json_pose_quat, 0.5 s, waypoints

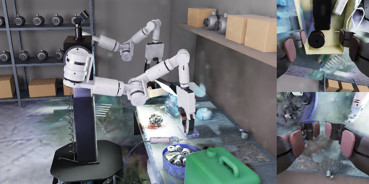R 619 -438 130, 11 -1 -99, -11 99 -3, 24. L 565 422 236, -5 13 -99, -95 -32 0, 102. Camera 134 -1829 914, 13 93 -34, 99 -14 0
{"right": {"position": [0.619, -0.438, 0.130], "rotation": [0.056, -0.058, 0.997, -0.010], "gripper": 0.024}, "left": {"position": [0.565, 0.422, 0.236], "rotation": [0.041, -0.811, 0.580, 0.057], "gripper": 0.102}}

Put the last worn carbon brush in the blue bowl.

{"right": {"position": [0.619, -0.436, 0.130], "rotation": [0.055, -0.053, 0.997, -0.011]}, "left": {"rotation": [0.041, -0.812, 0.580, 0.057]}}
